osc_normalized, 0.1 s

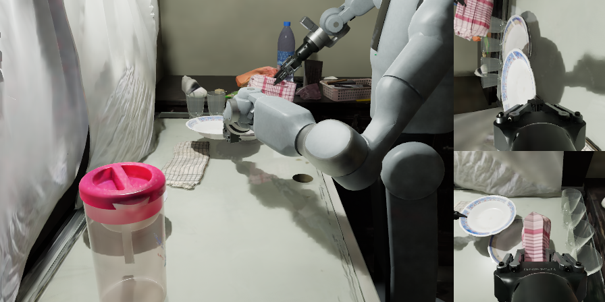R 328 -472 185, 69 16 -71, 17 -98 -5, 39. L 481 -175 82, 29 -80 -53, -18 50 -85, 3. Camera 359 1105 553, 8 -92 -38, -100 -9 0

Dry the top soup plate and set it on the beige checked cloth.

[0.000, 0.000, 0.000, 0.000, 0.000, 0.000, 0.36, 0.064, 0.101, -0.004, 0.007, -0.001, 0.034, 1.00]
